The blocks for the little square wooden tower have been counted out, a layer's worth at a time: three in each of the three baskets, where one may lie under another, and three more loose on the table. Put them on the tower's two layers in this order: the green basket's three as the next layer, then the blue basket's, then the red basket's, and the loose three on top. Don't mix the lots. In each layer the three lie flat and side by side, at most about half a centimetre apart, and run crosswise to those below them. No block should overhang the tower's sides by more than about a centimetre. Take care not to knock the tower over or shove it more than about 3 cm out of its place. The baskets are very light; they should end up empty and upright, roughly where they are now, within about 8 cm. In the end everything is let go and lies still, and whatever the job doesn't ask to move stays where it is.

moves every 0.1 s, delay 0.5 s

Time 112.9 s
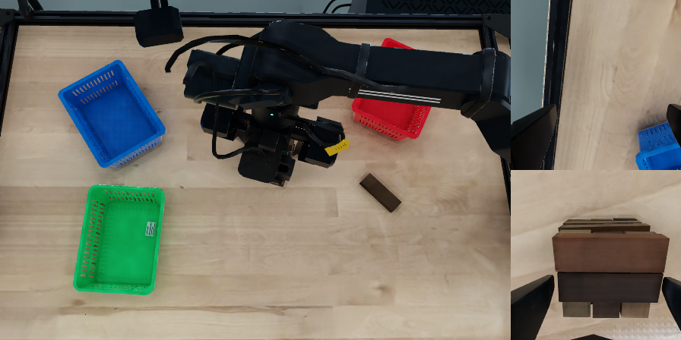C574 R507661308501600500404501529078 L465652358501600502519501402079

R500488500
R500485500
R500491499
R500498500
hold
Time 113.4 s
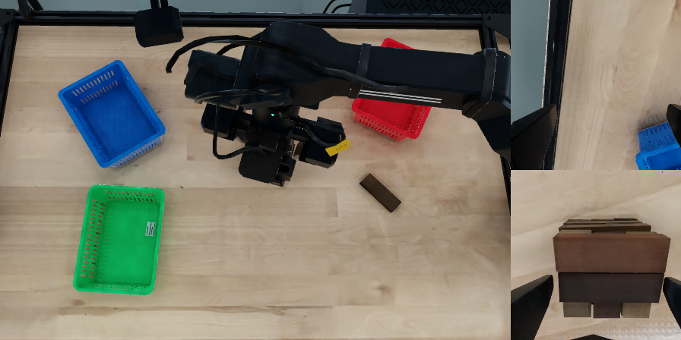C574 R507661308501600500404500529079 L465652358501600502519501402079

hold
hold
hold
hold
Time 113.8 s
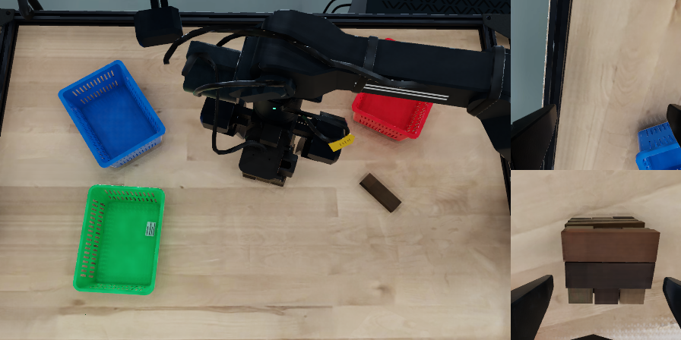C574 R508656308501600500404500529079 L465652358501600502519501402079

R501500500
R505499498500502499500
R509499496500504499500
R514498494500506500500
R519499493499508500500
R524500491499509500500
R529501489500511500500
R532504488500512500500
